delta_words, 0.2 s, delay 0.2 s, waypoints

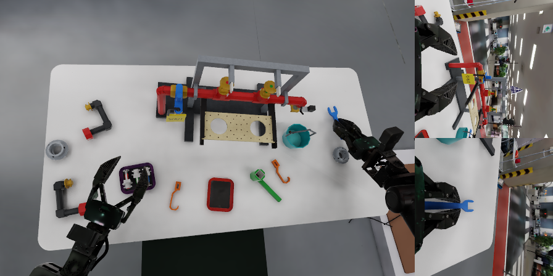R 634 820 304, -21 51 83, 97 0 24, 14. L -86 670 107, 36 10 93, 93 1 -37, 65. Camera 850, 16 95 25, 99 -16 0

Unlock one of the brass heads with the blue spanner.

R right 1 up 13 tipaway 0 close 14 L right 1 down 1 near 1 tipaway 0 open 1
